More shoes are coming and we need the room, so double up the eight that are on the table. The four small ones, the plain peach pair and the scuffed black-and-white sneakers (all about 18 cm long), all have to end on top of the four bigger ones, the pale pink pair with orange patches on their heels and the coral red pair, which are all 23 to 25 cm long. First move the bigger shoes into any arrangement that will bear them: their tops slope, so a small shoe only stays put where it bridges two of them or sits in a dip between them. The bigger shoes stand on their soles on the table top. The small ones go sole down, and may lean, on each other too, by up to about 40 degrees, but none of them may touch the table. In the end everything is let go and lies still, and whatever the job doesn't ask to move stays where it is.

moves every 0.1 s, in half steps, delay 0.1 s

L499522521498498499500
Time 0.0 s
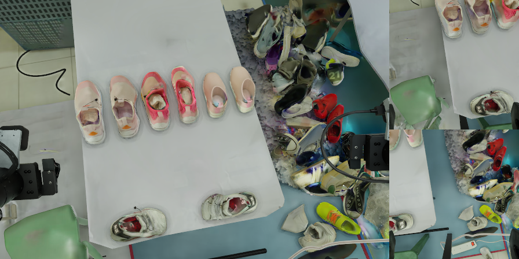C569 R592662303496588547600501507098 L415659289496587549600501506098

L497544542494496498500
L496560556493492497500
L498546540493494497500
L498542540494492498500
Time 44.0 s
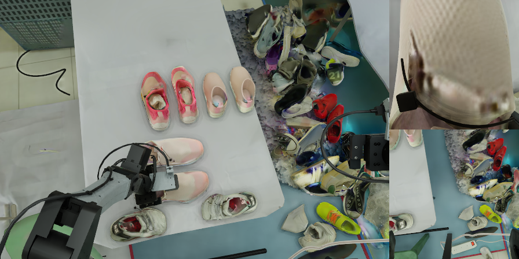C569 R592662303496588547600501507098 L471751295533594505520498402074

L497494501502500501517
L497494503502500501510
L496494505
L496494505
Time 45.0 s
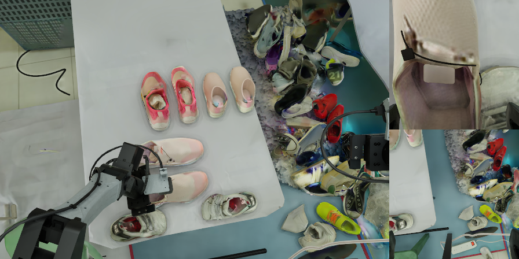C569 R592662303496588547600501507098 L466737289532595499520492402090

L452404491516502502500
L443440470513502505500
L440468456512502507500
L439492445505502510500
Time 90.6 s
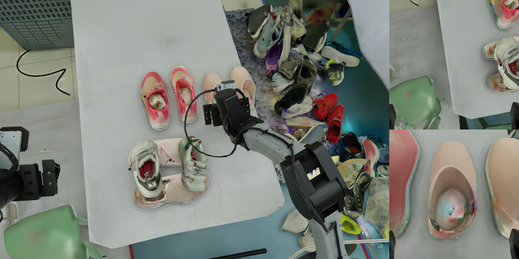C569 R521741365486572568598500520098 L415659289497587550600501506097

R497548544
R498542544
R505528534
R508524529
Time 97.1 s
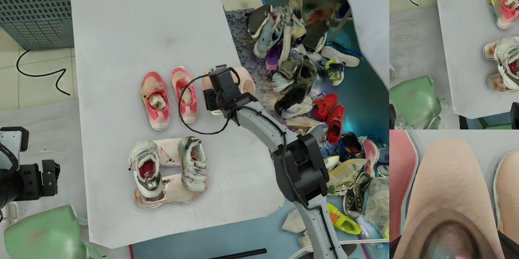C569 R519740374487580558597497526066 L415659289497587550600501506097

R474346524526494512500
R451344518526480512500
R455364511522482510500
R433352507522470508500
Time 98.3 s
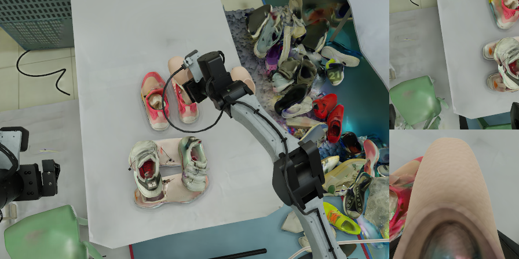C569 R494719375455569556574494567066 L415659289497587550600501506097

R441482491518470504500
R454480498519478507500
R460478500516482508500
R466488494511484504500
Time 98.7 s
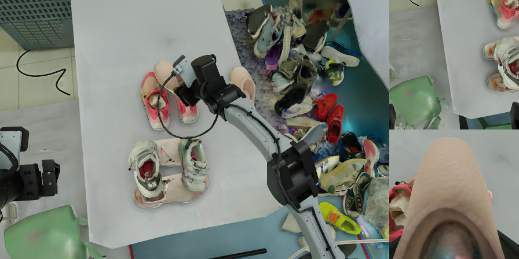C569 R488720374447564555565489575066 L415659289497587550600501506097

R469500491507486503500
R471500491507488503500
R471494491509490505500
R473490492509490505500
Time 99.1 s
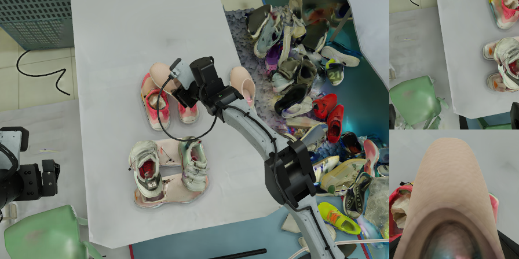C569 R485723374444563553561488579066 L415659289497587550600501506097

R474494490507492505500
R480494490503494503500
R482492491503496503500
R486488493
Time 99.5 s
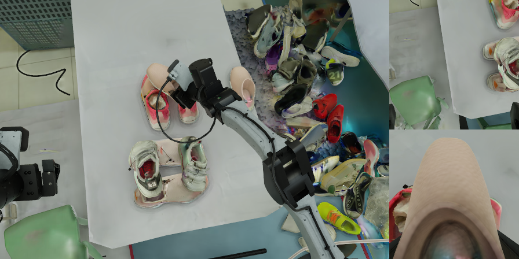C569 R484724374442562553559487580066 L415659289497587550600501506097

R486486493
R486484493
R485482494
R485480494
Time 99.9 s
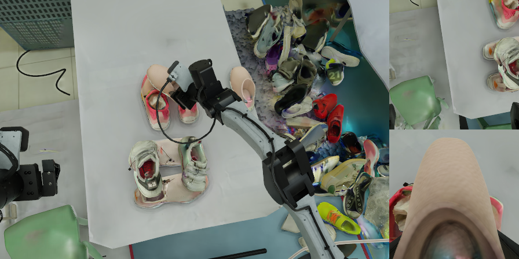C569 R484724374442562553559487580066 L415659289497587550600501506097

R485480494
R485480494
R485480494
R485480494
R485480494
R488482493
R493484495
R498484499
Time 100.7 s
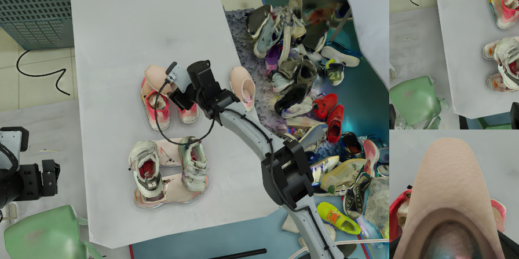C569 R482725372441562552557487581066 L415659289497587550600501506097

R500480504
R500478504
R500478504
R500478504
R500478504
R500478504
R500478504
R500478504
R500478504
R500478504
R500478504
R500478504
R500480504
R500480504
R499486504
R499492504
R499494502
R500504500
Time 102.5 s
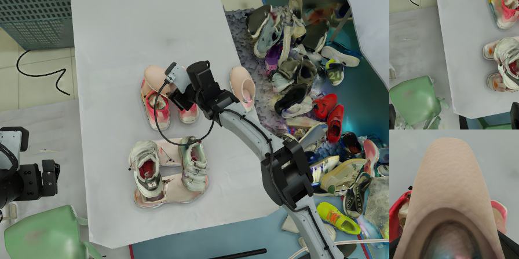C569 R482724373441561553558486581066 L415659289497587550600501506097

R501512498
R501510498
R501516498
R501520498
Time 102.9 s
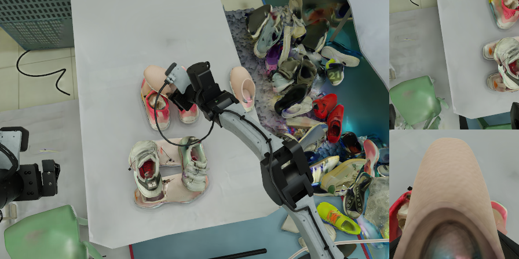C569 R482725373440560553558486580066 L415659289497587550600501506097

R501520498
R501526496
R501532496
R501532496
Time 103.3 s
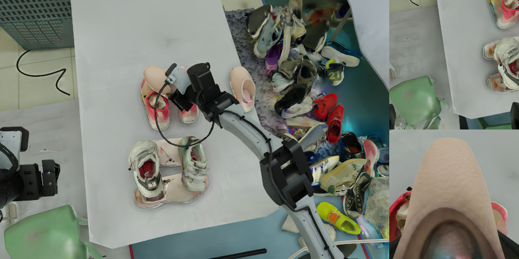C569 R482726373440559554558485580066 L415659289497587550600501506097

R501530496
R501530496
R501528496494500498500
R501528496494500498500
R501528496
R501528496
R501528496
R503528497
R503528497
R503528497
R503528497
R503528497
R501528496
R503528497
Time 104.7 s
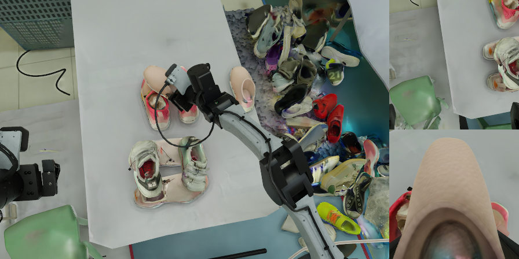C569 R481726373440559554557485581066 L415659289497587550600501506097

R503526497
R503522499
R503522497
R503522497
R503522497
R503522497
R503522497
R503522499
R501520498
R501518498
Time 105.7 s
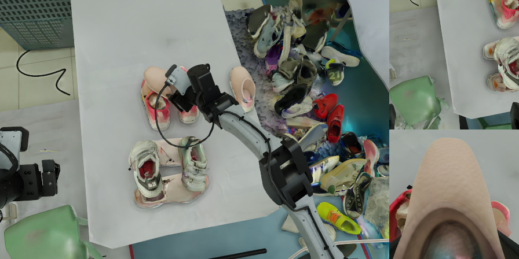C569 R481727373440559554558486581066 L415659289497587550600501506097

R503518499
R503516499
R501516498496500499528
R501516498496500499528
R503516499496500499516
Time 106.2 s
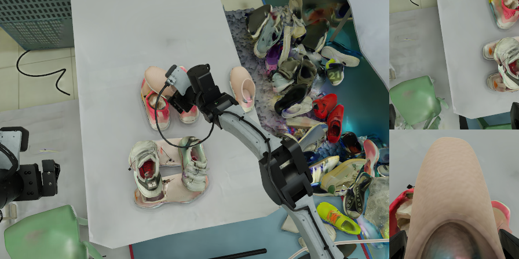C569 R481727373440559553557486581085 L415659289497587550600501506097

R503514499
R503512499
R504512500
R531482475
R559450451
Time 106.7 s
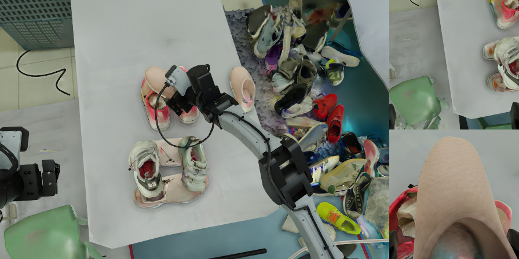C569 R482730371440560552557487581093 L415659289497587550600501506097

R568396444
R537360475511500506500
R535328487516502508500
R553354494503510503500
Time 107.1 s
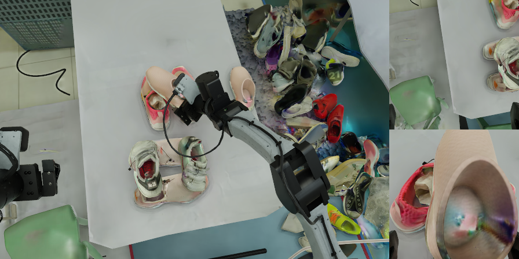C569 R489720363440562550557488582093 L415659289497587550600501506097

R575374500490518498500
R588396522486528497500
R591402536489534500500
R573410534497530503500
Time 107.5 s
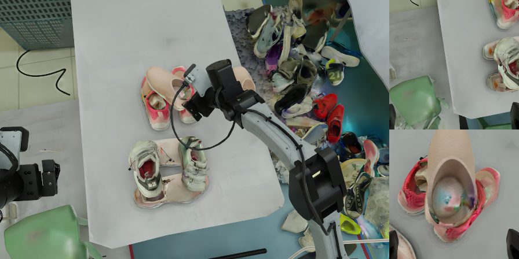C569 R499714361447572545562496579093 L415659289497587550600501506097

R575418532497534501500
R585424530494538500500
R574424530498534499500
R583428535498538499500
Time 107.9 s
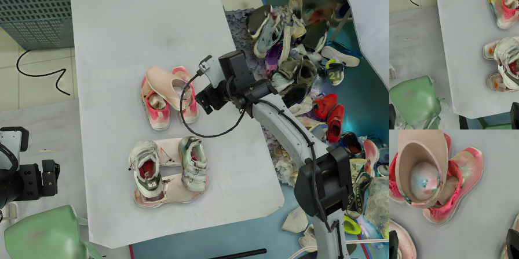C569 R511711364456578545574503568093 L415659289497587550600501506097

R589434531495540496500
R578444527497536497500
R582458533498538495500
R590478527495542492500
